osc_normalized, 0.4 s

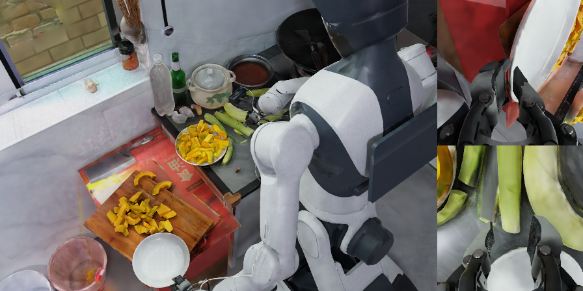R 390 4 76, 45 11 -89, 29 -96 3, 42. L 80 550 -94, 76 4 -65, 65 4 76, 3. Camera -392 706 1326, 48 -35 -80, -58 -81 0

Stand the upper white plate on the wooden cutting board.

[-0.006, 0.006, -0.013, 0.001, 0.001, -0.001, 0.32, 0.003, 0.002, -0.026, 0.000, 0.000, 0.000, 1.00]
